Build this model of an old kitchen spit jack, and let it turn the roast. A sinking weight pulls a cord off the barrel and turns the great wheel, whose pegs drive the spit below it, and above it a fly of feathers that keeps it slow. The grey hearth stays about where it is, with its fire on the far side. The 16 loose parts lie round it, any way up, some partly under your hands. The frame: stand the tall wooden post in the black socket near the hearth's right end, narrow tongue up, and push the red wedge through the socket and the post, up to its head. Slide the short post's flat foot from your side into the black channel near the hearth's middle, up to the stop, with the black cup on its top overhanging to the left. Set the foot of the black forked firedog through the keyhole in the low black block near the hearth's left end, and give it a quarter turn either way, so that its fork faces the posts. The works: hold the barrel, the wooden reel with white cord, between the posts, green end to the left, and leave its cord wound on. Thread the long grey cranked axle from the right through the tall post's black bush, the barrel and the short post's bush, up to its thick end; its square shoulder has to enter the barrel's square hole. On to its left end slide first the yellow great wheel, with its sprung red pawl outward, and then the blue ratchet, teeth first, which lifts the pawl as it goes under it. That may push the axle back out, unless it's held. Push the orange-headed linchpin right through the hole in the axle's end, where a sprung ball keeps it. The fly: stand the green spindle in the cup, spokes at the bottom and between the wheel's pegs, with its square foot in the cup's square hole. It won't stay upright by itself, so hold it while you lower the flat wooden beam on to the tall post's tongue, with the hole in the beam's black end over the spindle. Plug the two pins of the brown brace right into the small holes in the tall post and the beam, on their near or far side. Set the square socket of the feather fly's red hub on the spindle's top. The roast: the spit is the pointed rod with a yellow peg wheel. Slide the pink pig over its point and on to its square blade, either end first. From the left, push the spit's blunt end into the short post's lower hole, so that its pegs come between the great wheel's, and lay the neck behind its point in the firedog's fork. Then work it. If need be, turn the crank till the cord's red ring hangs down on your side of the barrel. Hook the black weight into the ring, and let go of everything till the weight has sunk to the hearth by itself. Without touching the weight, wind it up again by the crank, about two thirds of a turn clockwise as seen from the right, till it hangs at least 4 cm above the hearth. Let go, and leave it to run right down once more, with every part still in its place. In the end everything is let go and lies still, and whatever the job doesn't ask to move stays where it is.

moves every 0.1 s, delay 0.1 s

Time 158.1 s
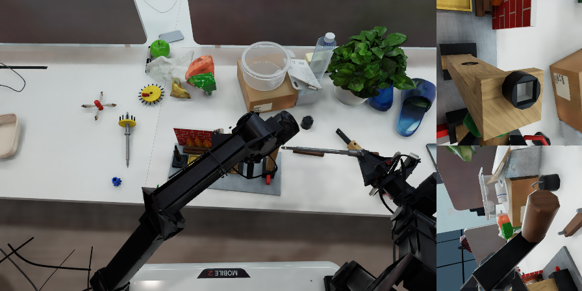C561 R586674337460522589498597475022 L509675347488586549508452587021

L500502502
hold
hold
hold
